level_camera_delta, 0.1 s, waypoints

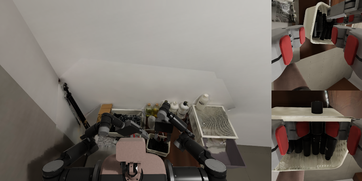R 208 1166 472, 2 98 -21, 97 -7 -23, 18. L 38 1041 446, 56 83 1, 83 -56 -2, 66. Camera 1223, -2 73 69, 100 2 0

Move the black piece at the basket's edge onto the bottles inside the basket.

R502502499500500499504 L500501499500501500499
